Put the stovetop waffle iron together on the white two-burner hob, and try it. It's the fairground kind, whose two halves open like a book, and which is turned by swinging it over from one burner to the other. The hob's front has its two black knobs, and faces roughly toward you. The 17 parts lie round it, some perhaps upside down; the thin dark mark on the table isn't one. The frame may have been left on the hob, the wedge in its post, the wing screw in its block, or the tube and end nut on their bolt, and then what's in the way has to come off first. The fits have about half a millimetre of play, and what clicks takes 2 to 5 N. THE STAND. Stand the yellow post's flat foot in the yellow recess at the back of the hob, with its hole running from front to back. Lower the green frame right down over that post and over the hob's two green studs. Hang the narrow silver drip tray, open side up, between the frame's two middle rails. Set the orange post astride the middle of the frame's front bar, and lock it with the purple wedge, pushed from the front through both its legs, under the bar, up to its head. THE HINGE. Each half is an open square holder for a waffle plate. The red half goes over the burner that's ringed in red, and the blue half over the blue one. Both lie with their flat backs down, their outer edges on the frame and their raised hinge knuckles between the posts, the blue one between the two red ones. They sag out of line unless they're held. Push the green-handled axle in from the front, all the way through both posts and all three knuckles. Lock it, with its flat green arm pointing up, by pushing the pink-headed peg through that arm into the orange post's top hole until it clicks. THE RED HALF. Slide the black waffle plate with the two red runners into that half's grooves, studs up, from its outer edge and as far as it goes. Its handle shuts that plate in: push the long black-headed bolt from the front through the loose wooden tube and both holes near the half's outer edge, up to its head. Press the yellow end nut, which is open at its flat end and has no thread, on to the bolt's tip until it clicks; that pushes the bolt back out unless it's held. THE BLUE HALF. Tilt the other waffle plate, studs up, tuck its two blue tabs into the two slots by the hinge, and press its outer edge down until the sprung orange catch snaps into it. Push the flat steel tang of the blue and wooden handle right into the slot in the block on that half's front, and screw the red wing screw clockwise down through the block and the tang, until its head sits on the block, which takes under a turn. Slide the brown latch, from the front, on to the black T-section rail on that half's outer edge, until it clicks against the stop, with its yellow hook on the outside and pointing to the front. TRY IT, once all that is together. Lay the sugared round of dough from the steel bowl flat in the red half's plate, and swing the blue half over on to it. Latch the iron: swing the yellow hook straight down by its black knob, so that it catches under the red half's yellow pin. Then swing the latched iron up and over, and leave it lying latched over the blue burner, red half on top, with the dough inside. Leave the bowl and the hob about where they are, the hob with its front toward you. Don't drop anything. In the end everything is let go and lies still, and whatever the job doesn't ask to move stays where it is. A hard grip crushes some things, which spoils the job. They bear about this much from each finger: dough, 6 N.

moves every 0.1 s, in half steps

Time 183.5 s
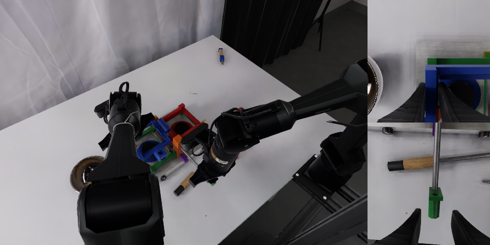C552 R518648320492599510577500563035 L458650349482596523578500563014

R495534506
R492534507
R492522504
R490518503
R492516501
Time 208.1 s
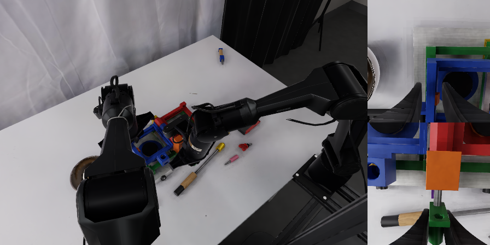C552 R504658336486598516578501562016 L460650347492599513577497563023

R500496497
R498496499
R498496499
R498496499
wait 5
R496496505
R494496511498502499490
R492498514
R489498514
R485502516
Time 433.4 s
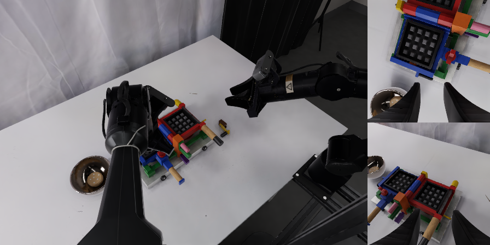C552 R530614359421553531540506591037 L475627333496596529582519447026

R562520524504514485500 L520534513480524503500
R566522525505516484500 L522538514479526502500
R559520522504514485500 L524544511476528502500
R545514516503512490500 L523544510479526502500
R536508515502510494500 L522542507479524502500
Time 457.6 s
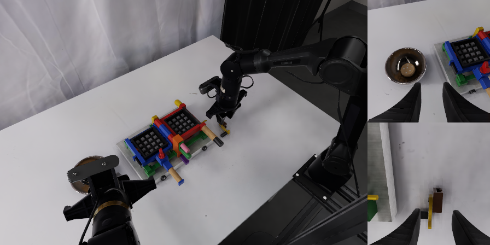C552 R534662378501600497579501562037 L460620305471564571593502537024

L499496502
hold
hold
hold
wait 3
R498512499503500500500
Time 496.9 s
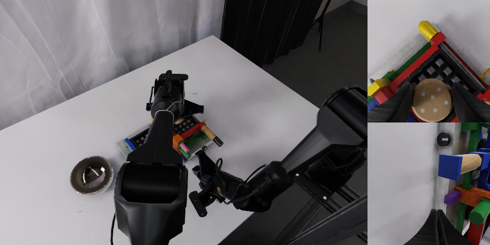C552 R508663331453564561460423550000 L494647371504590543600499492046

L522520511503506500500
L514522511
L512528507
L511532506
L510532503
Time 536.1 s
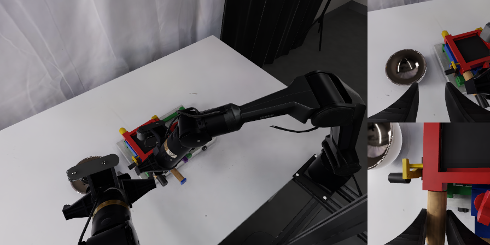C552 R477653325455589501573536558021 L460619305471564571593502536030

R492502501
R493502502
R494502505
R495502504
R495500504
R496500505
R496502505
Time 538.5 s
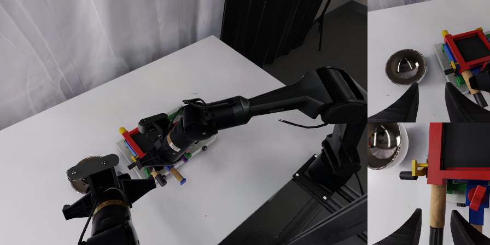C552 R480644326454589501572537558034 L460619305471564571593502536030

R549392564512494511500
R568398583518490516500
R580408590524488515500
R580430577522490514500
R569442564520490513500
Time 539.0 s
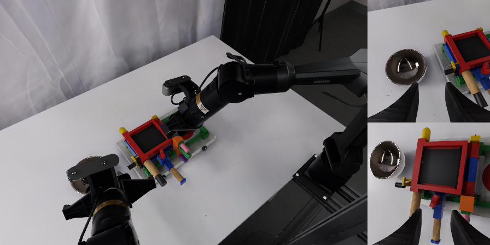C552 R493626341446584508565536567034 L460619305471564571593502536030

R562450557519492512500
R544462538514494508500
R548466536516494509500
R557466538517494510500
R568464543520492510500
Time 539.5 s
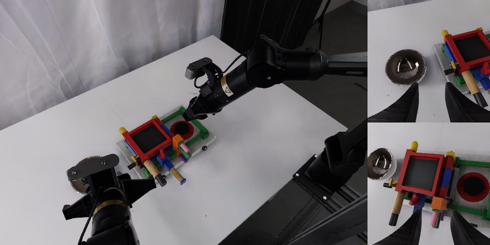C552 R504619350441580515560531574034 L460619305471564571593502536030

R551468536516494509500
R554470531518494509500
R562472531520494510500
R574472535523494510500
R555476526518496509500
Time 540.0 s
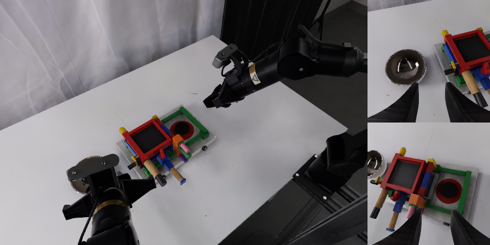C552 R517614357437574522555523580034 L460619305471564571593502536030

R558482523520496507500
R568486523524496508500
R581488528528496506500
R562488521522496507500
R557496518524496505500
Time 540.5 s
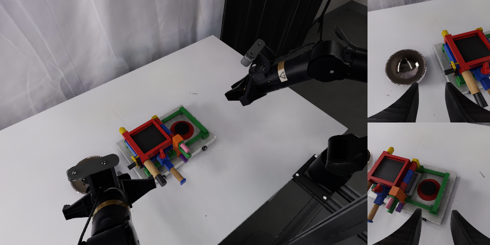C552 R531612362434569531552512584034 L460619305471564571593502536030

R555504514524498505500
R556508512522498504500
R549508512520498503500
R537504510518498503500
R524506508512498504500
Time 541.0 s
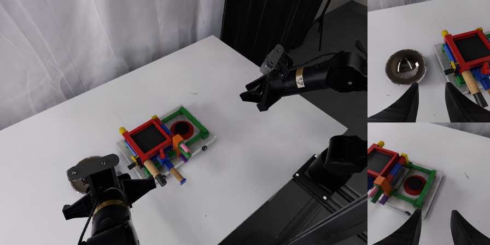C552 R540615364434564538551502586034 L460619305471564571593502536030

R516510505509500504500
R510512503508500503500
R509512502505500504500
R509510502505500504500
R509508502505500504500
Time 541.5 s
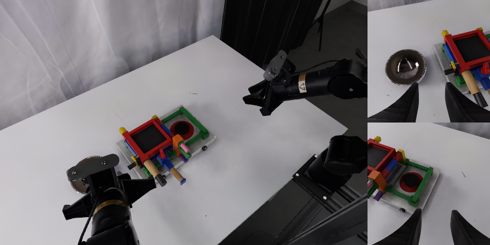C552 R543618364433563540550498587034 L460619305471564571593502536030

R509508502505500504500
R506504502
hold
R502496501
R500494500
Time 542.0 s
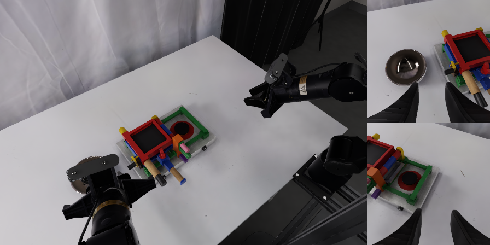C552 R544619364433562541550497587034 L460619305471564571593502536030

R500494500
hold
hold
hold
hold
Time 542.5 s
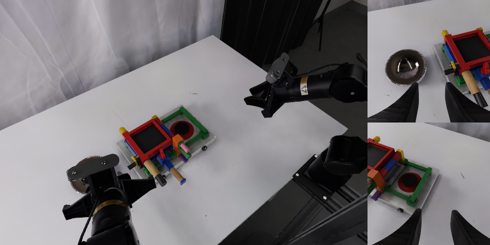C552 R544619364432561541550497587034 L460619305471564571593502536030

hold
hold
hold
hold
hold
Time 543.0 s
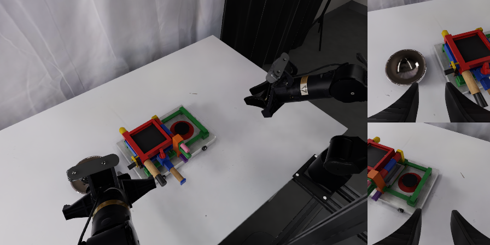C552 R544619364432561541550498586034 L460619305471564571593502536030

hold
hold
hold
hold
hold
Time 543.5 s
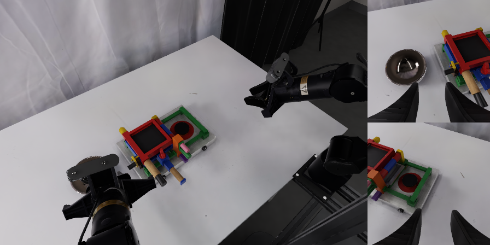C552 R544619364432561541550498586034 L460619305471564571593502536030

hold
hold
hold
hold
hold
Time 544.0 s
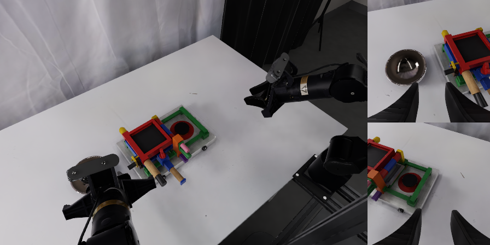C552 R544619364432561541550498586034 L460619305471564571593502536030

done
